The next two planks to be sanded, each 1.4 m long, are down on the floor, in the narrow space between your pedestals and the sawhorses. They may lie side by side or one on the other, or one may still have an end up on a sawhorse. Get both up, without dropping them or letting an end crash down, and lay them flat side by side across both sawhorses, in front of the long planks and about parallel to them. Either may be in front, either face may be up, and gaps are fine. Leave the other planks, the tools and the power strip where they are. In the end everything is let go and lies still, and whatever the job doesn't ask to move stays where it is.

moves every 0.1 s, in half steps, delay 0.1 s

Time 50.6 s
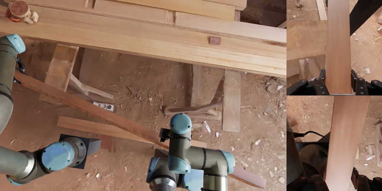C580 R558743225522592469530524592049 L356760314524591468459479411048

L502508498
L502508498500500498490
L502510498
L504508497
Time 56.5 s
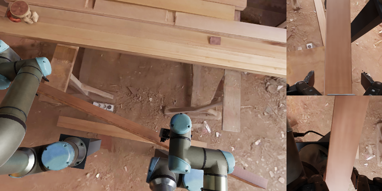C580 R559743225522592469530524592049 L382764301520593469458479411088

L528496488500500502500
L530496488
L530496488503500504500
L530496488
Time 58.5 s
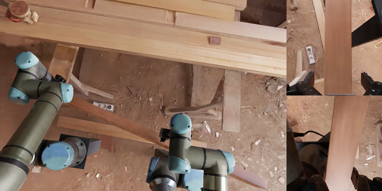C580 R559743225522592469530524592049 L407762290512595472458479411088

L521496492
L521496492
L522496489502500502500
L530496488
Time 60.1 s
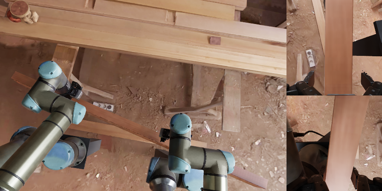C580 R559743225522592469530524592049 L426760282506597475459479411088

L520498490
L520498490500502502500
L522496489502502502500
L530496488
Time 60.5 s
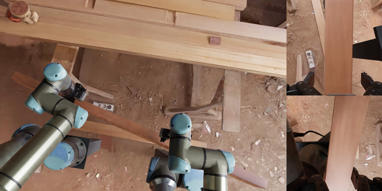C580 R559743225522592469530524592049 L430760280505597475458479412088

L528496488503500504500
L530498488
L530498488
L528498488500500502500
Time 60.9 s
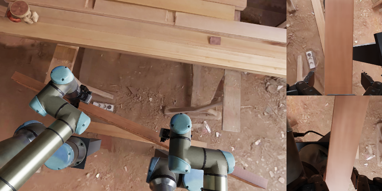C580 R559743225522592469530524592049 L436760278503597476459479411088

L519496492
L517498492
L519498492
L522498489500500502500
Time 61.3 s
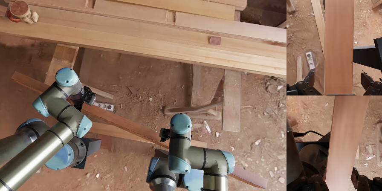C580 R559743225522592469530524592049 L439759276503597476459479411088

L520496490
L518498490502502502500
L517498492
L515498495
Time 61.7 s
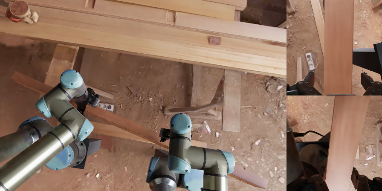C580 R559743225522592469530524592049 L443759274502597477458480411088

L513498495500500502500
L513498495
L510498498
L508496498
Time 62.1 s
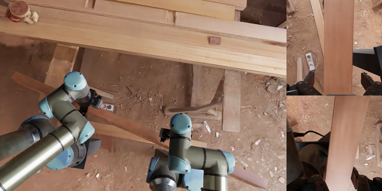C580 R559743225522592469530524592049 L445759273501597477459479411088

L508496498
L509498496
L510498498
L510498498
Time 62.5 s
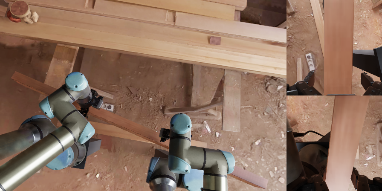C580 R559743225522592469530524592049 L446759273501597477459479411088

L508498498
L508498498
L506498499502500502500
L506498499
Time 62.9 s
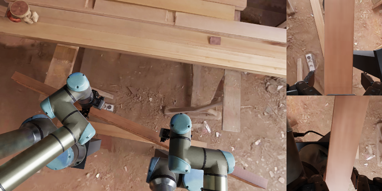C580 R559743225522592469530524592049 L448759272500597477459479411088

L505498497
L505498497
L505498497
L504498499
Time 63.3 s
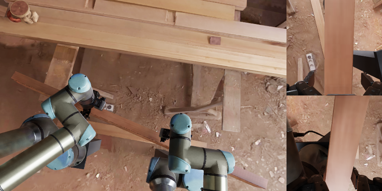C580 R559743225522592469530524592049 L449759272500597478459480411088

L506498499
L506498499
L507498496
L506498499
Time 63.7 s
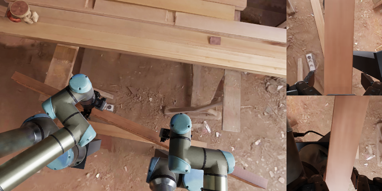C580 R559743225522592469530524592049 L449759271500597478459479411088

hold
hold
hold
hold
L500500500500500500460
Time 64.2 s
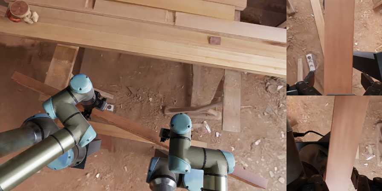C580 R559743225522592469530524592049 L450758271500597478459480411088

L500500500500500500460
L500500500500500500460
L500500500500500500460
L500500500500500500460
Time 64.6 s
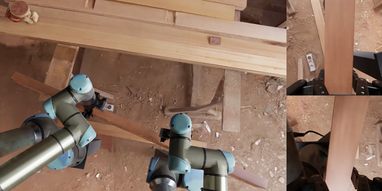C580 R559743225522592469530524592049 L450758271500598478459480411049

L500500500500500500460
L500500500500500500460
L500500500500500500460
hold
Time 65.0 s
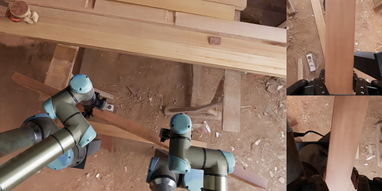C580 R559743225522592469530524592049 L450758271500598478459480411049

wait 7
R500496502 L500496500
R501494504 L500494502
R502490508500502500490 L499488504
R504488509 L502486508
R505484513502504498490 L502482510500498500490
R505484515 L502480512
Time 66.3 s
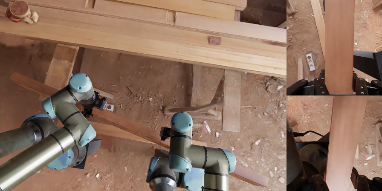C580 R559741227522592469531524592048 L450756272500597478459479411048

R504480518504504497490 L503476514
R504478520502504498490 L503474514500498502490
R505476522504506497490 L503472514
R505478522502506498490 L503472514500496500490
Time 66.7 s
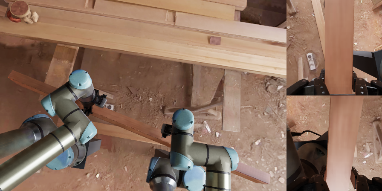C580 R560738230523593470534522592047 L450753274499597477460479411047

R503484514 L502480512
R503484514502504500490 L502480510
R503482516 L502478512500498500490
R503482516502504498490 L502480510
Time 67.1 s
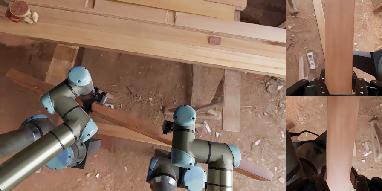C580 R561734233523593471537520591046 L450748276499597477462479410047

R503484516 L502480510
R503482516500500500490 L502478510
R506478519 L503474514502498500490
R504480518 L502476512
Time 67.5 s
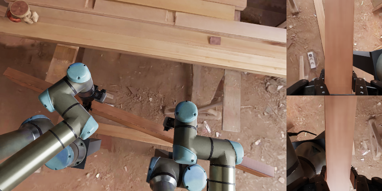C580 R561731236523593471537520591046 L450745278499597477463478410047

R503486514 L502482510
R502488512 L502484510
R501494504 L501490506
R500496502 L501494504
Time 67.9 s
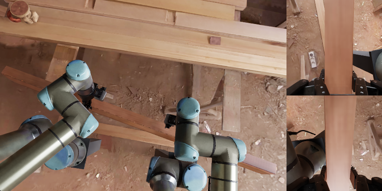C580 R562728238523593471537520591046 L450742279499597477463479409047

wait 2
R500500502500498500490 L500498502500498500490
hold
R503500505
R503500505 L501500504
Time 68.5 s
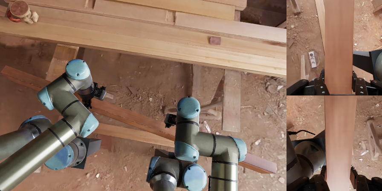C580 R562728239523593471536520591046 L450742279499597477464479409047

R504500509 L501500506
R502498512500498500490 L501500506500498500490
R503498514 L501500506
R505498515500496500490 L499500506
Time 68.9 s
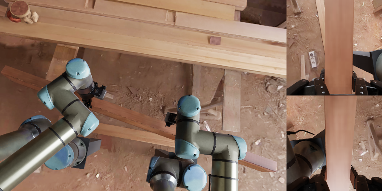C580 R562728241523593471535520591046 L450742280500597477465479409047

R505500515 L499500506500496500490
R505500515 L499500506
R505500515500498498490 L501500506
R505500515 L502500508
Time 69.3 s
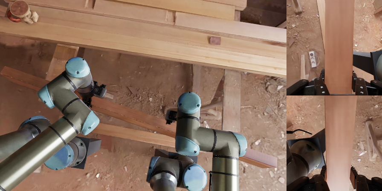C580 R563728243523593471534520592046 L450742281500597477466478408047

R504500518500496500490 L502500508500498500490
R504500518 L500500508
R504498518 L499500506500496500490
R503498516500498500490 L501498506
